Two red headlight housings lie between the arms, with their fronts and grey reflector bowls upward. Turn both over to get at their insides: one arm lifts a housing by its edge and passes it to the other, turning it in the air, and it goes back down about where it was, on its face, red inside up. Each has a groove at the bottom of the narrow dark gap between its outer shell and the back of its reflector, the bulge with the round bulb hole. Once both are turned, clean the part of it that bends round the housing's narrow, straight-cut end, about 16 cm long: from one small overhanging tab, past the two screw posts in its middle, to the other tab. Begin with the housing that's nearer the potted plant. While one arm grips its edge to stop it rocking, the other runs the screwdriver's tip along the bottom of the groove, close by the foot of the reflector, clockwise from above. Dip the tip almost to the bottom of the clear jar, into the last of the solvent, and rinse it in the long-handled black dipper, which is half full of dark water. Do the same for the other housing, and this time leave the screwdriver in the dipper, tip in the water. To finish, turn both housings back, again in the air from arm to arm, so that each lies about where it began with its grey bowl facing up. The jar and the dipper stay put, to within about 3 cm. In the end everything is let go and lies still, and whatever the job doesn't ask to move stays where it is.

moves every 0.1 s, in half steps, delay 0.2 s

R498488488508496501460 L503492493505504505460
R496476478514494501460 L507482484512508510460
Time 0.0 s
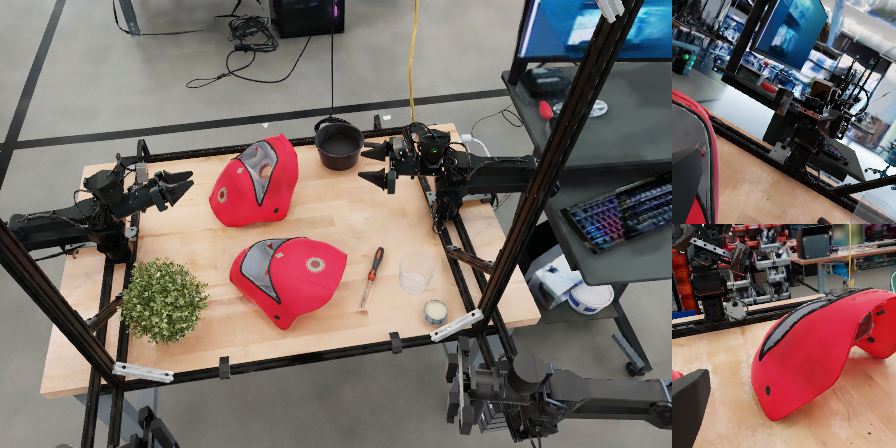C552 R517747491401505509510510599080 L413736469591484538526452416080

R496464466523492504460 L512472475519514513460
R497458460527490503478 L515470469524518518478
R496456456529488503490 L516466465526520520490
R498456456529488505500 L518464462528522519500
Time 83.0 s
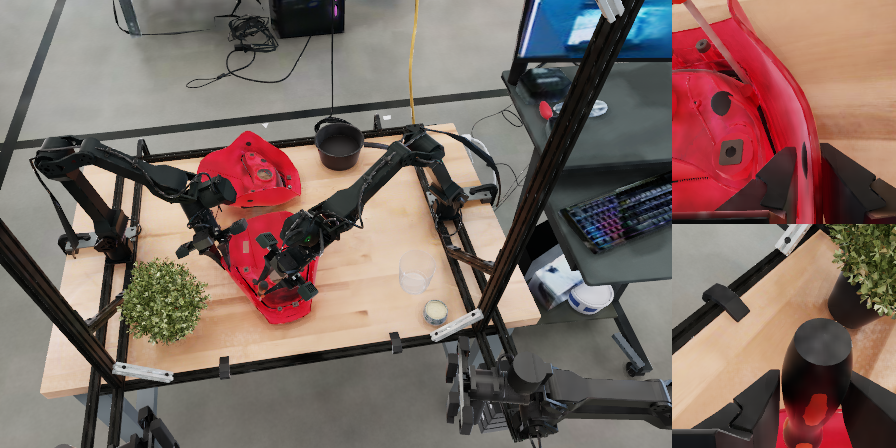C552 R461753399427559464437463568023 L436770424539576449408532476006

R541420491496498499490
R554430504495496497490
R561450513495492495490
R562460517495492495490
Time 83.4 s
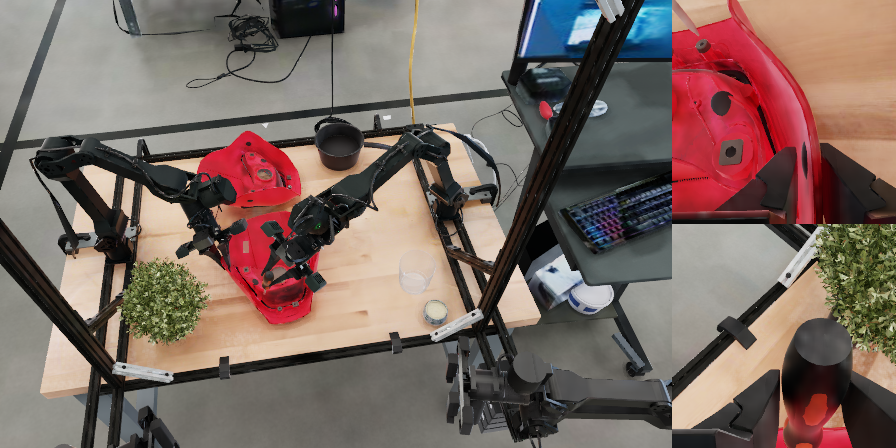C552 R468737397428559463436464568023 L436770424539576449408532476006

R543478514495496497490
R546482516495494497490
R557482520495492497490
R543484514497494496490
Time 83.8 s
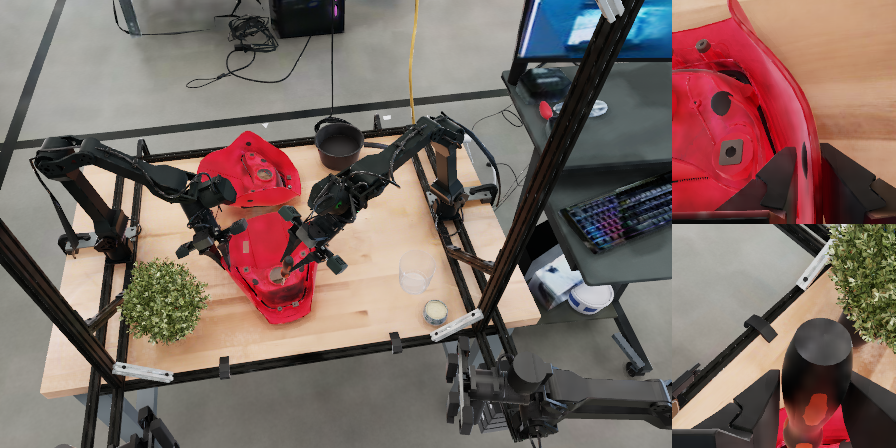C552 R478731400431559458432468566023 L436770424539576449408532476006

R544490516497496496490
R557490520495494497490
R544492516495496497490
R545494514497494496490
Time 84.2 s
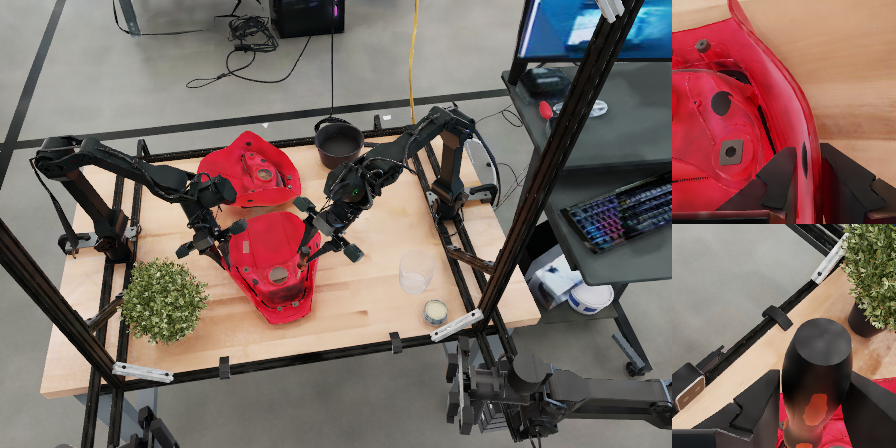C552 R489727404434560454429472564023 L436770424539576449408532476006

R557496522495494495490
R544498516497494496490
R543500514495494497490
R557502520495494495490
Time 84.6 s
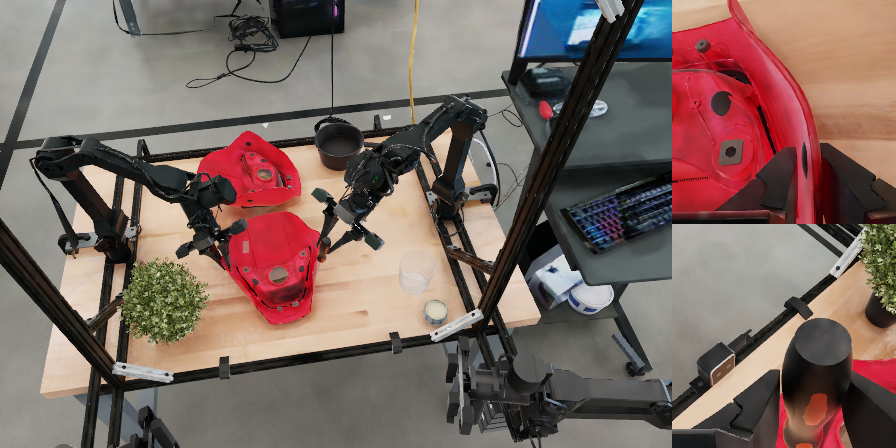C552 R499725407438560449426476562023 L436770424539576449408532476006

R546500516497494496490
R543502514497494496490
R557504520495494497490
R545504514497496496490
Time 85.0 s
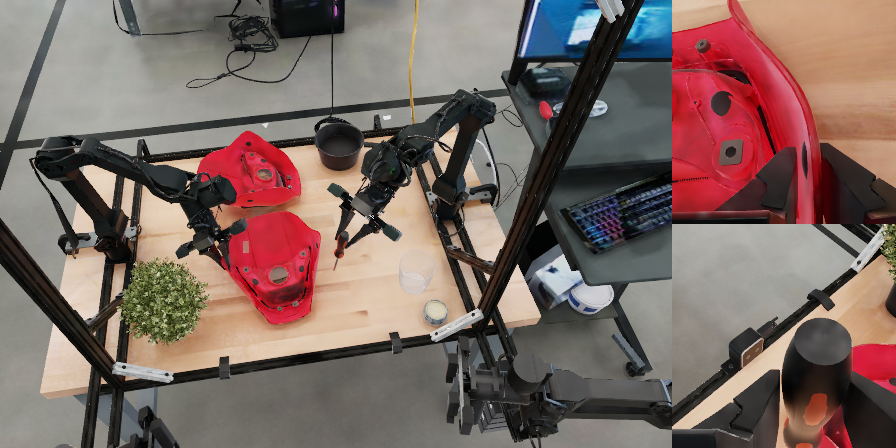C552 R507725411441560446423478560023 L436770424539576449408532476006

R545504514497494496490
R557504520495494495490
R543502514495496497490
R545502512495494497490
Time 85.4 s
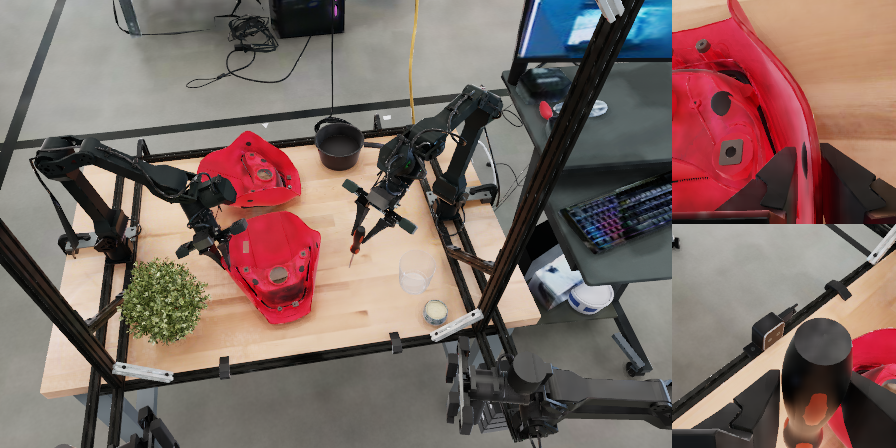C552 R518726414445560442420482557023 L436770424539576449408532476006

R558502518495492495490
R545502514497494496490
R543500514497494494490
R557500520495492495490
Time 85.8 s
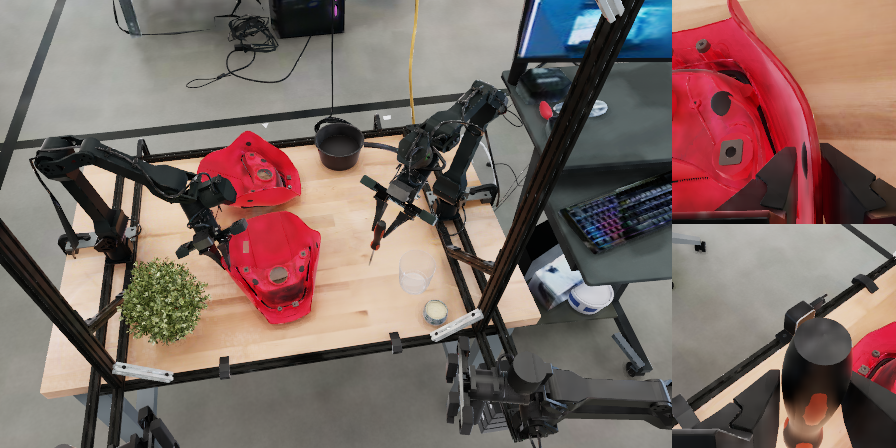C552 R528726417450560438417487554023 L436770424539576449408532476006

R545500514495494497490
R545500514495494495490
R557498520495492495490
R544498516495494497490
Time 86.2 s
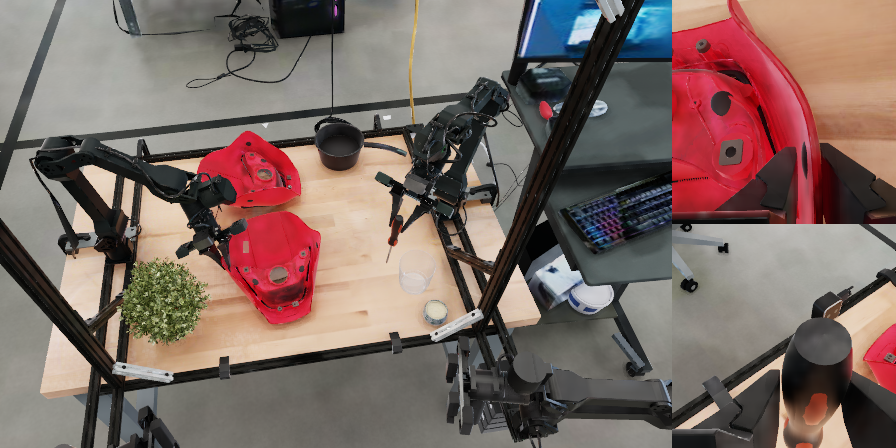C552 R537725420453559434415490551023 L436770424539576449408532476006

R544504518495494495490
R555506524495492493490
R542504517495492495490
R528524511497494496490
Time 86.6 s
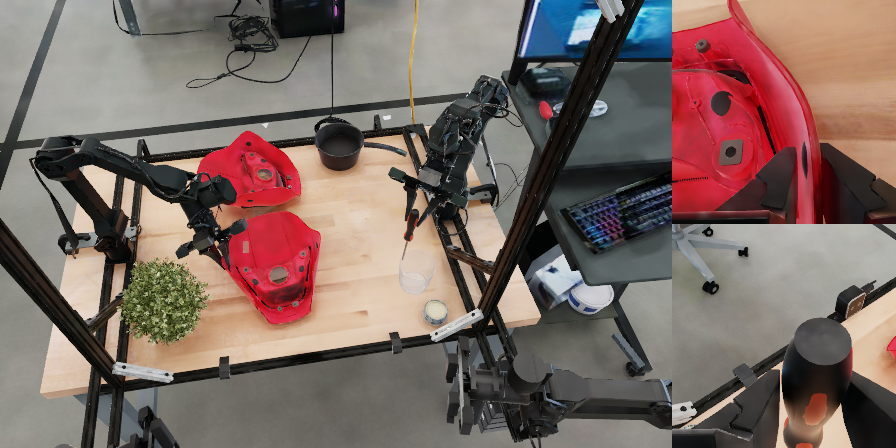C552 R548725425460558429412495547023 L436770424539576449408532476006

R528546511497494496490
R521566506
R504572501
R500546498
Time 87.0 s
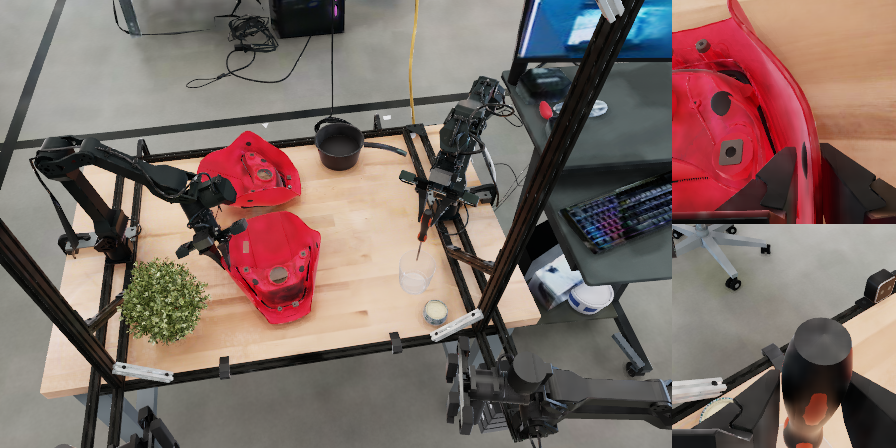C552 R554733427464558427410498543023 L436770424539576449408532476006

R500544498
R500548498
R498550500
R500538500
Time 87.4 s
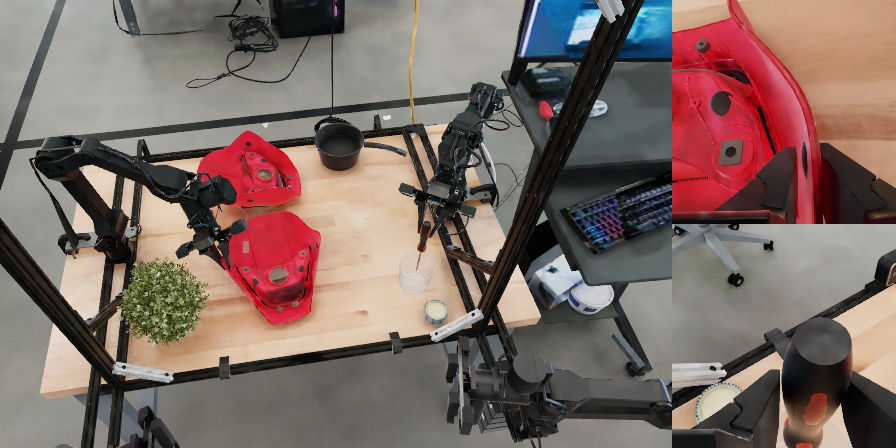C552 R554743427464558427410498543023 L436770424539576449408532476006

R500530500
R500530498
R500524500
R500516500
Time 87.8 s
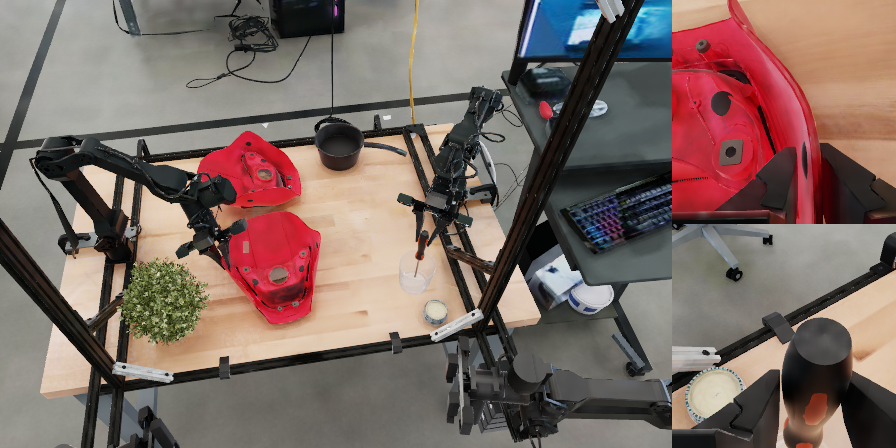C552 R554750427463558427410498543023 L436770424539576449408532476006

R500512500
R500512500
R500512500
R500512500
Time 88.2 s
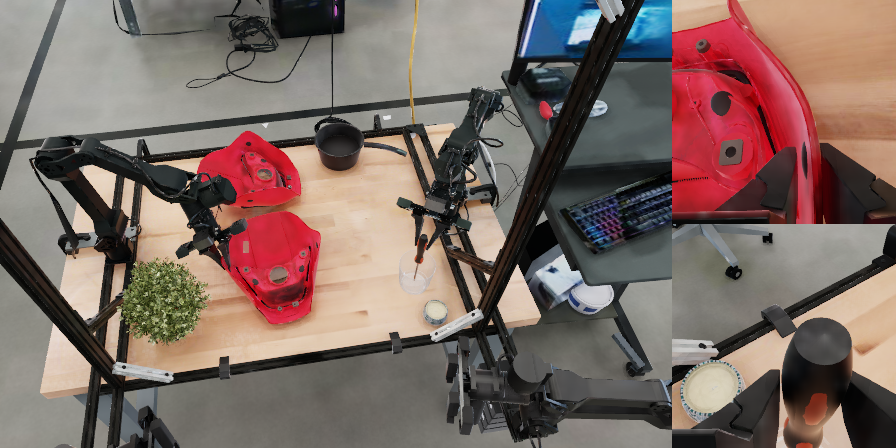C552 R554753427464558427410498543023 L436770424539576449408532476006

R500510498
R500510500
R500508500
hold
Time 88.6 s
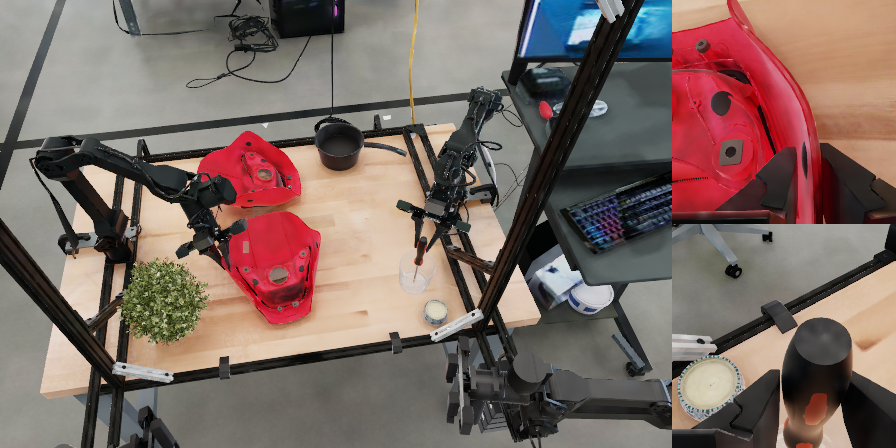C552 R554755427464557427410498543023 L436770424539576449408532476006

hold
hold
hold
R500504500
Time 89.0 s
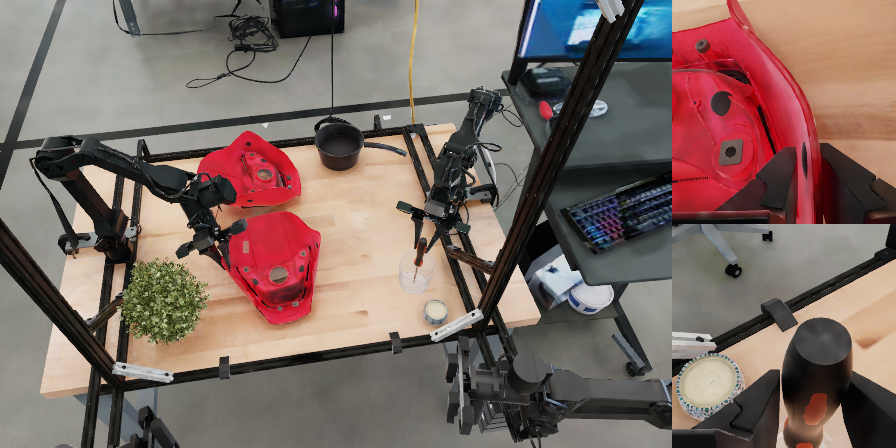C552 R554756427464557427410498543023 L436770424539576449408532476006

R500506500
R500508500
R500500500
hold
hold
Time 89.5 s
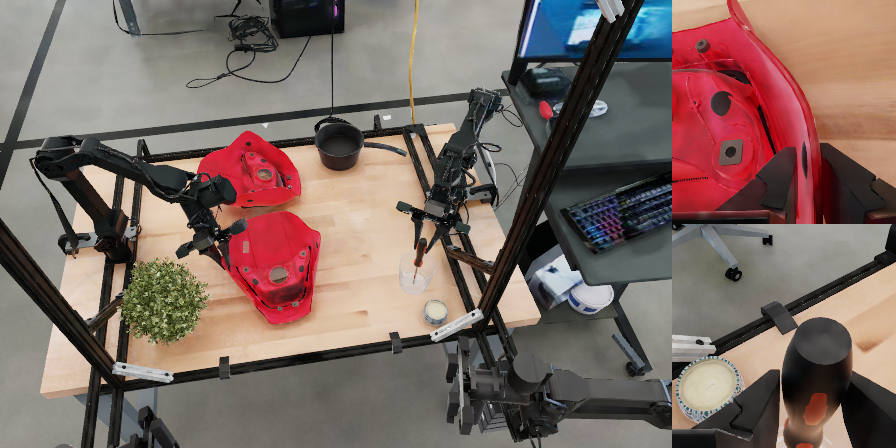C552 R554756426463556426410498543023 L436770424539576449408532476006

hold
hold
R500478500
R500452500
R500418502
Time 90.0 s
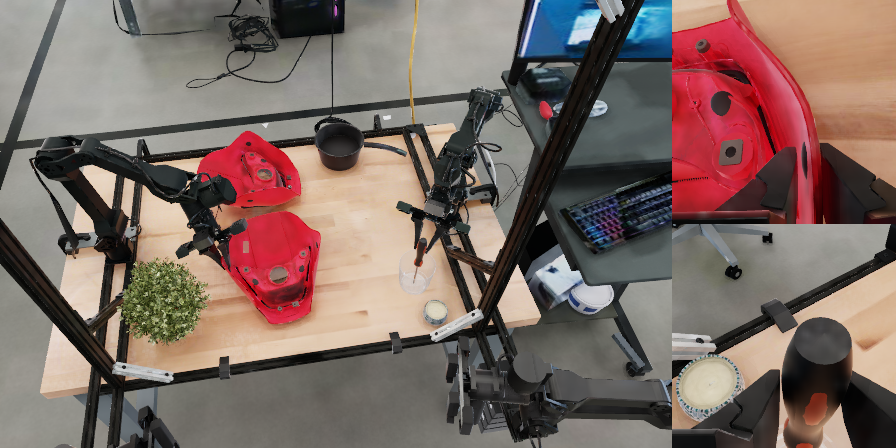C552 R554755427464558427410498543023 L436770424539576449408532476006

R500402502
R501390504
R501386504
R486416525500510500490
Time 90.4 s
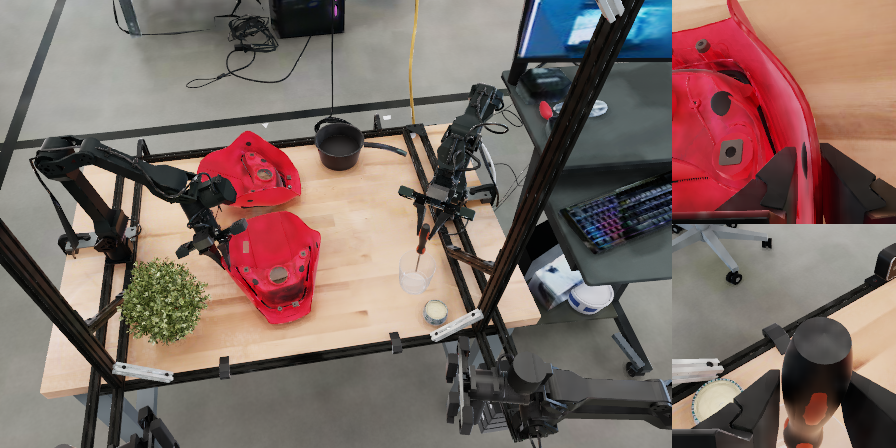C552 R554737427463557427410498544023 L436770424539576449408532476006

R470450546500518500490
R476480537500514500490
R477488541500516500490
R469492552500522500490
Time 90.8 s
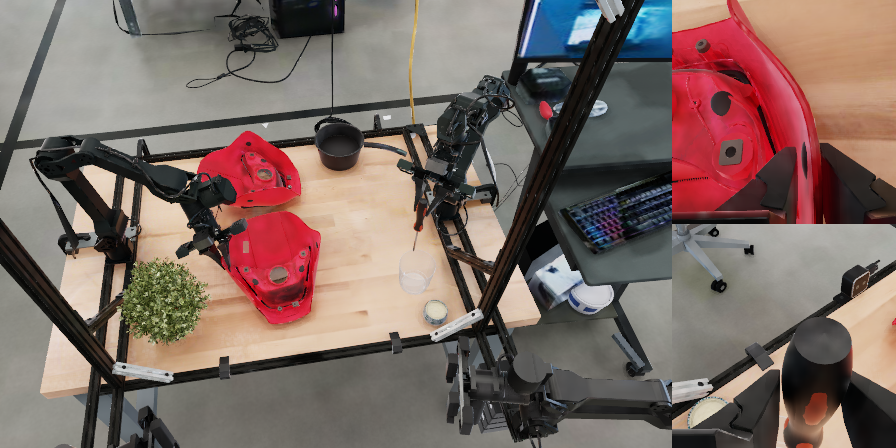C552 R550725433458558430414498551023 L436770424539576449408532476006

R475494541500518502490
R479498540500518502490
R471500554500524500490
R478500545500520500490
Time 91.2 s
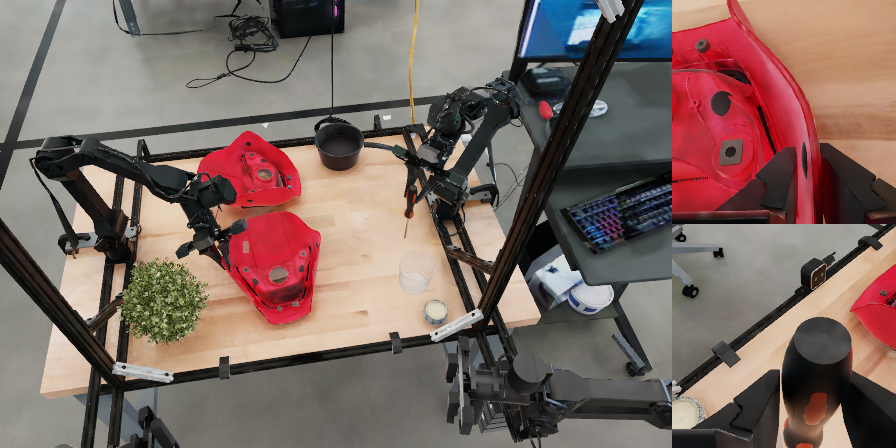C552 R545724441449558436421498561023 L436770424539576449408532476006

R480500544500518500490
R476502555502526500490
R480502544502522500490
R481502542500522502490
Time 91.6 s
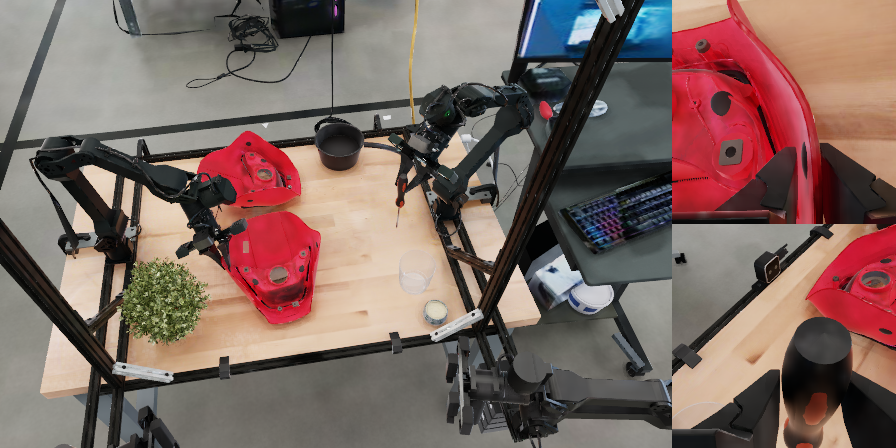C552 R539725452439559446433498574023 L436770424539576449408532476006

R474504558500530502490
R482504544500522500490
R482502544500522500490
R474502556500528502490
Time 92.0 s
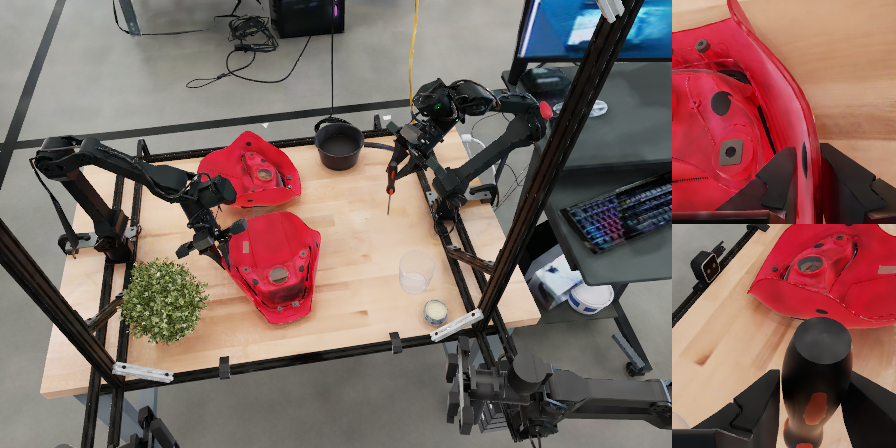C552 R534726461431559458447498585023 L436770424539576449408532476006

R480502544502524502490
R479502542502522500490
R474502556500528500490
R480502546500522502490
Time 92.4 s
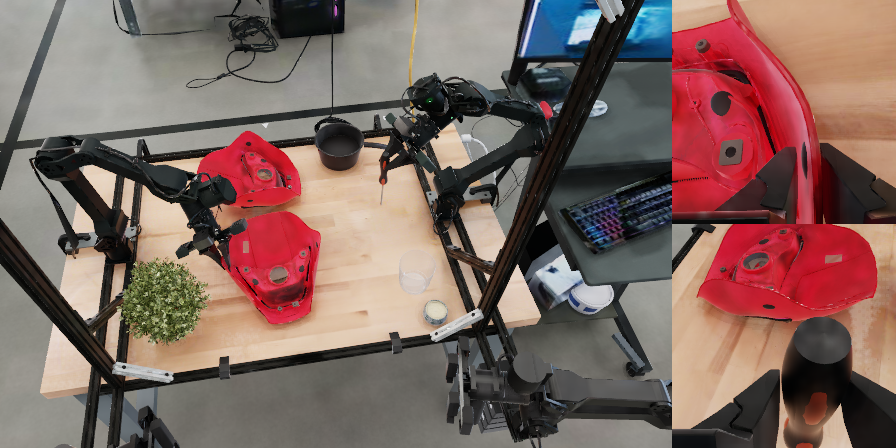C552 R530726470425559470461497592023 L436770424539576449408532476006

R481500542500520502490
R476502555502526500490
R480500544502522500490
R482498546502520500490
